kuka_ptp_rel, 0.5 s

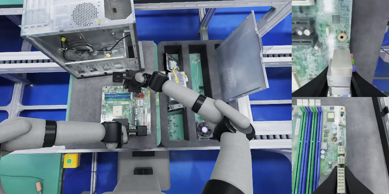R joints -50 29 -64 -95 23 32 -42, 487 69 54, -1 61 -79, 100 1 -1, 10. L joints -92 34 -111 -125 65 52 -2, 266 72 60, -1 0 -100, -100 -1 1, 28. Torso joints 671. Base. Camera 260 -40 770, 23 1 -97, -1 -100 -1

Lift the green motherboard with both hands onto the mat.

R: PTP_REL {A1 2.19, A2 -1.79, A3 -0.03, A4 3.24, A5 -2.25, A6 -2.11, A7 0.29}
R: GRIP(0.0)
L: PTP_REL {A1 3.56, A2 -1.80, A3 -1.30, A4 2.95, A5 -1.29, A6 -1.14, A7 1.94}
L: GRIP(0.0)
